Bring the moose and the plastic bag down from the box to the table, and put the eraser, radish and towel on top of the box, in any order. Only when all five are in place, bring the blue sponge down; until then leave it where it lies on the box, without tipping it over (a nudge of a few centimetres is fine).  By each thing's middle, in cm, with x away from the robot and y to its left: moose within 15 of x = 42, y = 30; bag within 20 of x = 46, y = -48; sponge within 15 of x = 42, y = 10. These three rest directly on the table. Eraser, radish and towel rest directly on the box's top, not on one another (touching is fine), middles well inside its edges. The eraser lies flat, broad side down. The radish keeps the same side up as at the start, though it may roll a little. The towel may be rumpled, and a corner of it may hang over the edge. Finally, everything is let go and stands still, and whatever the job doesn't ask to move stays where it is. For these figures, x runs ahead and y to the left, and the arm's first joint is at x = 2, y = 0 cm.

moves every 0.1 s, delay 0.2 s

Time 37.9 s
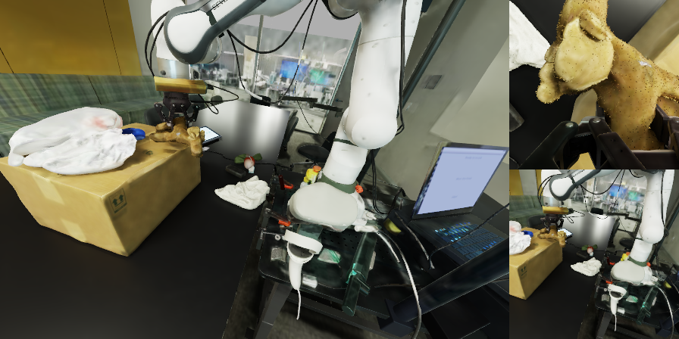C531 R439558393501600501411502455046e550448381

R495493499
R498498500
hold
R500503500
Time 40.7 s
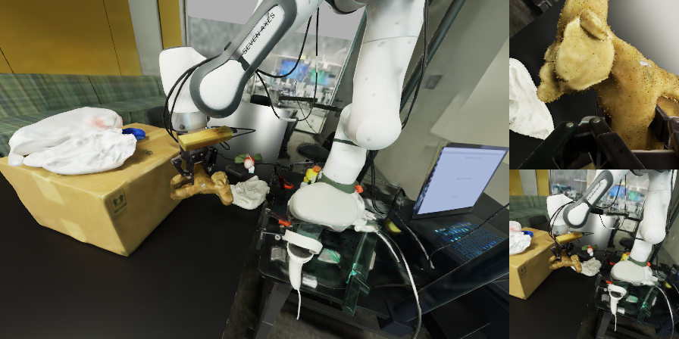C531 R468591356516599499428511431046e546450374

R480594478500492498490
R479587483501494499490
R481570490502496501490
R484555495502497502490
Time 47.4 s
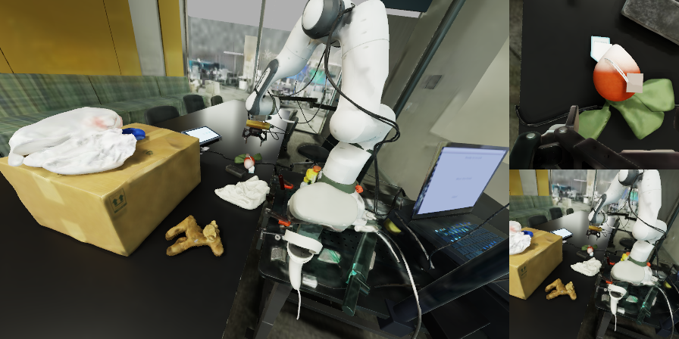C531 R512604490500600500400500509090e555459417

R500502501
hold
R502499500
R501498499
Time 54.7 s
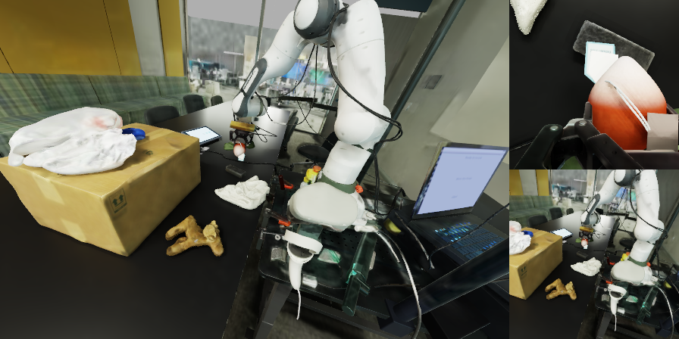C531 R490603476499600501401499512065e547460411

R466431442499508499490
R464434444499509499490
R460437445498509499490
R456439446498509499490
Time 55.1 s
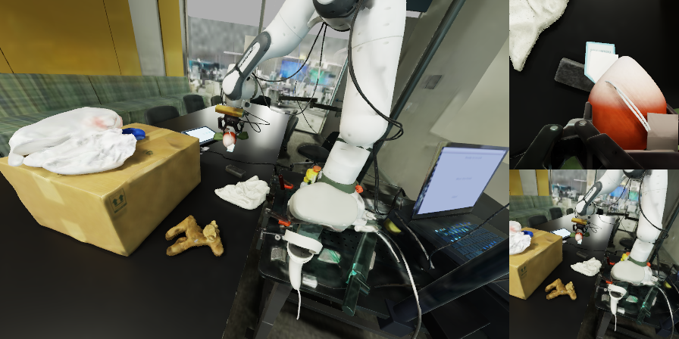C531 R476583461500600501402499519065e551451398

R450444446499509499490
R446448447499509499490
R441456446499508499490
R437462447499508499490
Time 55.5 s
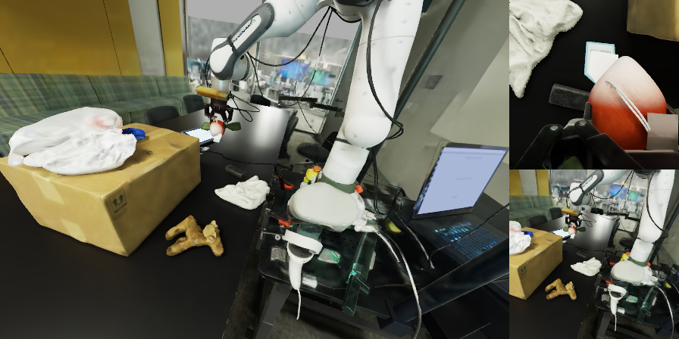C531 R461566446499600501404499528065e554448390

R432473447499507499490
R428484448498507499490
R425502450498506498490
R423515453498505498490
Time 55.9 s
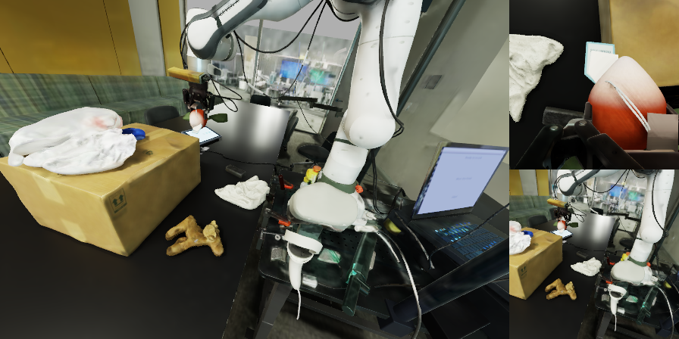C531 R440553428498600501407498537065e548450386

R433529462499503498490
R444538470499502498490
R463539481498501498490
R477535490
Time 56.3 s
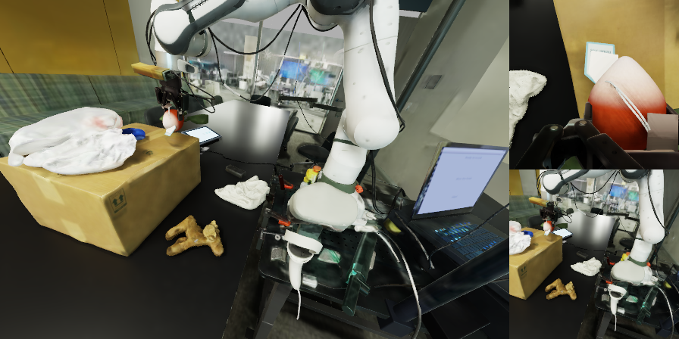C531 R423557416498600501408498540065e537457386

R487525495
R492517497
R494508496
R495506496
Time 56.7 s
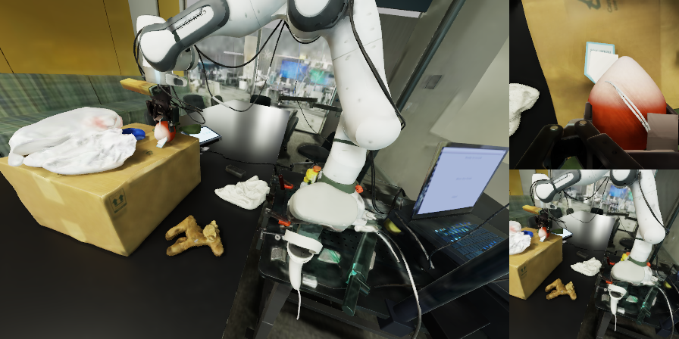C531 R416567413501600500409501541065e529464387

R496507496
R496507496
R496507496499500501526
R496506496499500501525
R496506496499500501525
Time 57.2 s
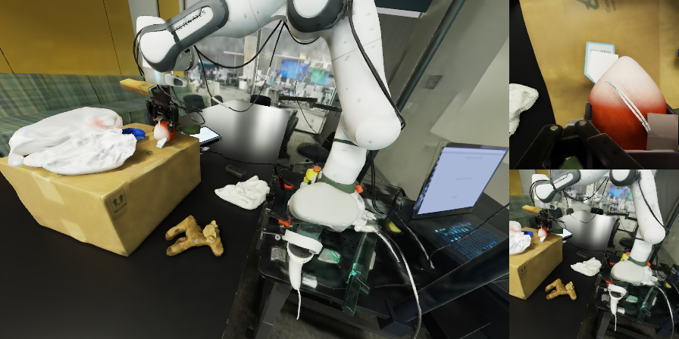C531 R416567413501600501409501541065e528465387

R497504496499500500518
R499498498499500500508
R499493499
R501492500
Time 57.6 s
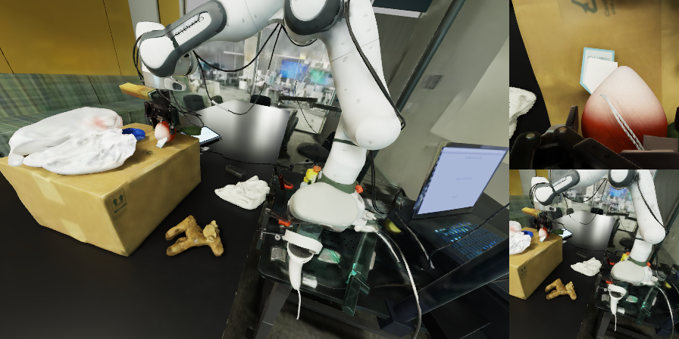C531 R415571412501600500409501541090e527466387

R502494499
R504496499
R505497499
R506497498
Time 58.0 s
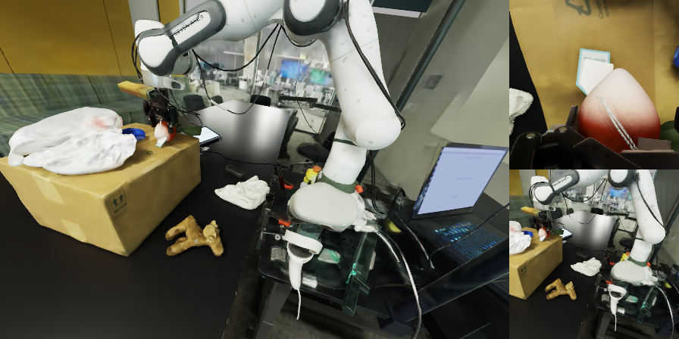C531 R414570412499600500409499541090e527466387

R506497498
R505498498
R504499498
R503500498
R502501499
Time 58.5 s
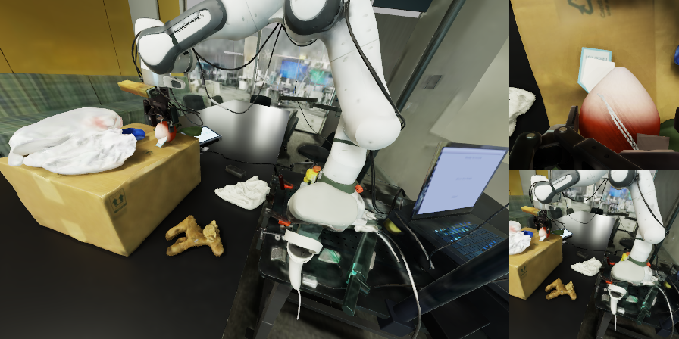C531 R414569412500600500409500541090e527466387

R502502499
R502501500
hold
hold
hold
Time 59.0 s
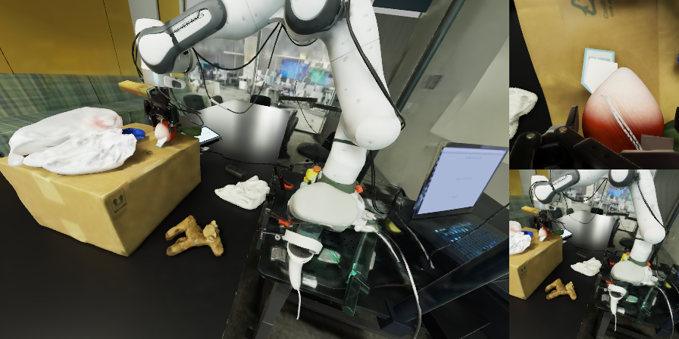C531 R415569412501600499409501541090e527466387

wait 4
R499494500
R499486500
R497470495
R496456489
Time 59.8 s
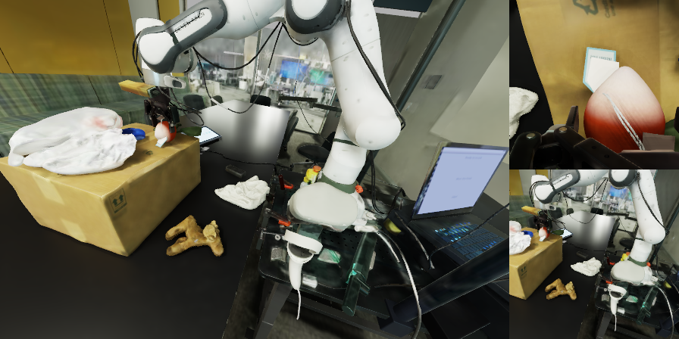C531 R415568412500600499409501541090e528465387

R490446469500491502500
R483441450501483505500
R478445433503472508460
R477451424504464509460
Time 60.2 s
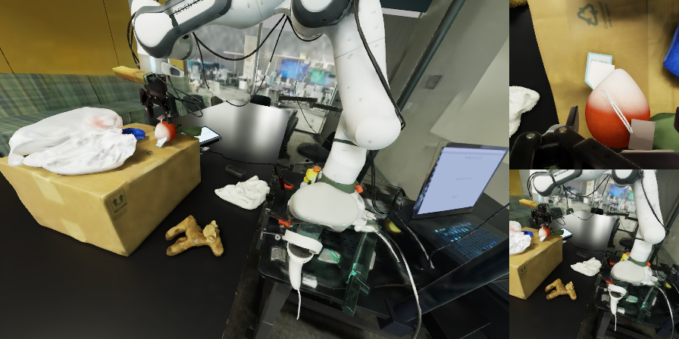C531 R413554406497600499406498535090e531461385

R478460425507459510460
R477467431509456512469
R475473437512455514479
R475477439514454515490
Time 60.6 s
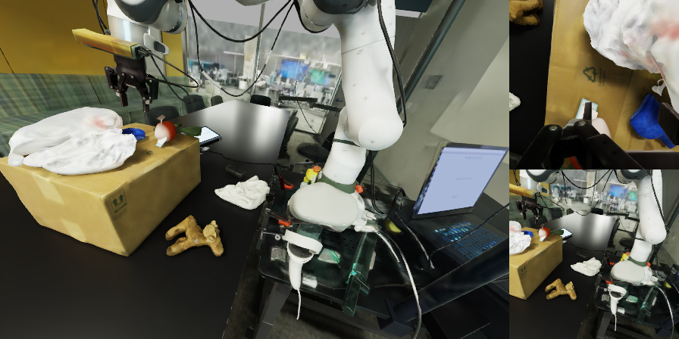C531 R407539380487599497401487496056e535457379

R474481437516454515500
R473483434517455515500
R469490429518457514500
R463496425518459514500
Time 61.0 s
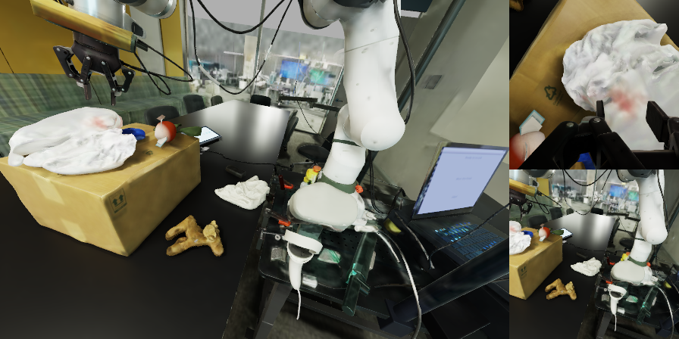C531 R400532359474596499417477450046e536456374

R457510433516467512500
R450522441513474510500
R452528463509484507500
R456528480505491505500
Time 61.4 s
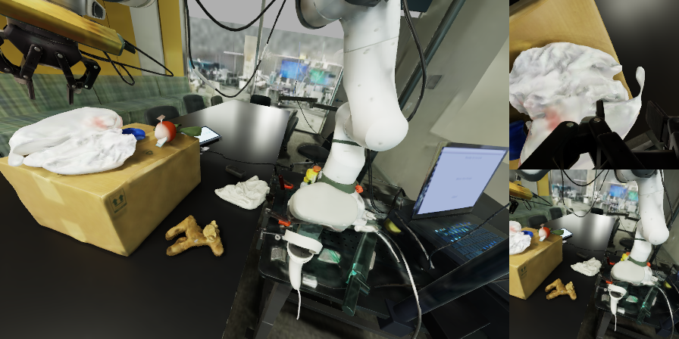C531 R396531338464593500441478422046e534458369

R464519495504496504500
R471510502503499504500
R478503503503500504500
R482500502503500504500
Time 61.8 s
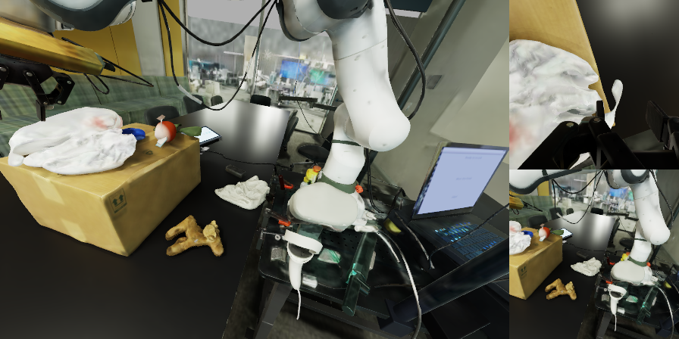C531 R388539331462593500450480416046e527465367

R484500502503500504500
R485501502503500503500
R487503501502500503500
R490503500
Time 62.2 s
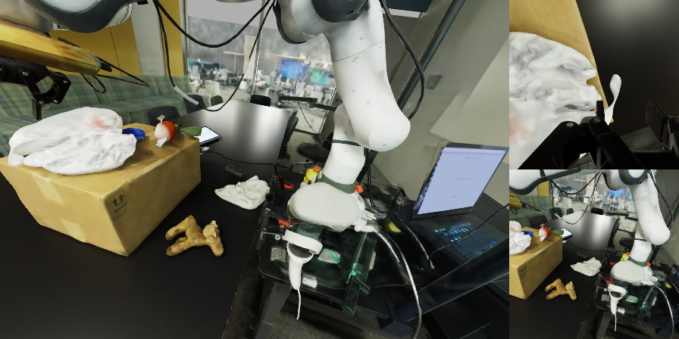C531 R386538331461592501451480415046e525466367

R494502500
R498501500
R500499501
R502498501
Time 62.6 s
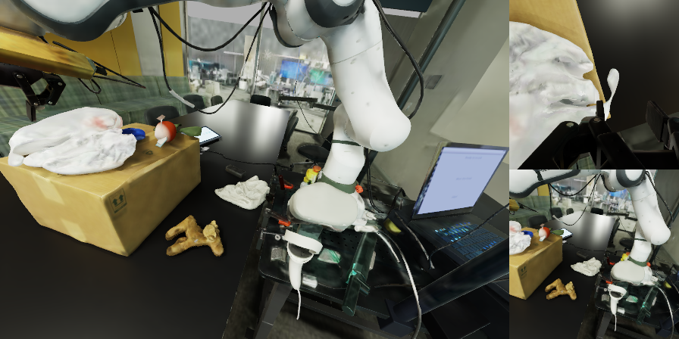C531 R383539331459591502452480415046e524468366

R502498501
R503499501
R503499501
R503500501
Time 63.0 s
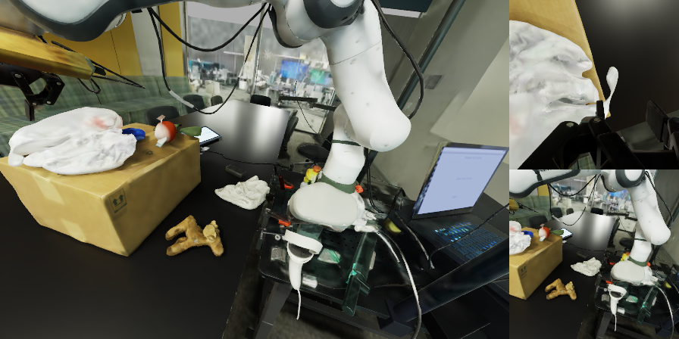C531 R383539331459591502451480415046e523469366

R503500501
R503500501
R503500501
R500506501
R498513501
R489533501
R480551501
R473564500
R467568499
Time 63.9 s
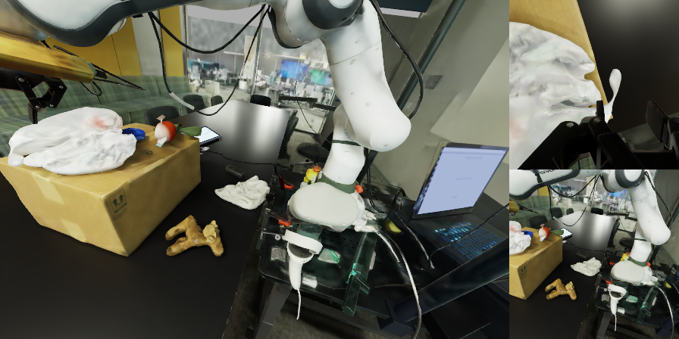C531 R382544332459591502451480415046e521471366

R467557497
R469545496
R474529496
R478519497
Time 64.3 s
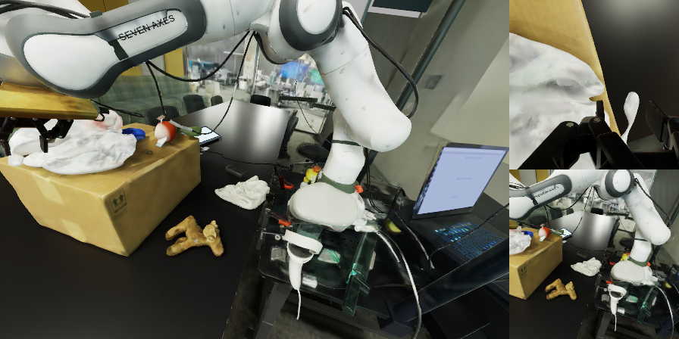C531 R377562333460592502451481415046e515480365

R483510498
R487506498
R490504499501499501460
R493503499501499500460
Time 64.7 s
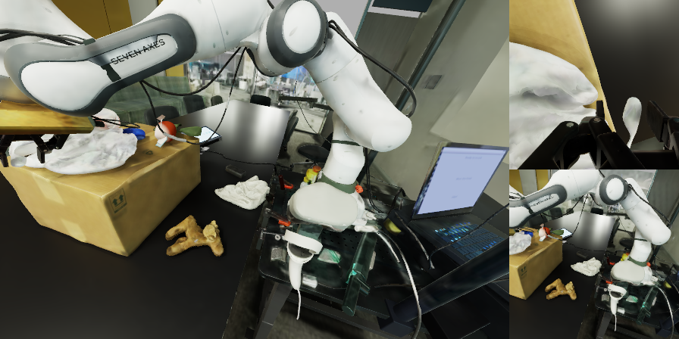C531 R373566332459591502451480415046e512487364

R494503499501499500460
R495504500501499500469
R496504501501499499479
R498504501501499499484
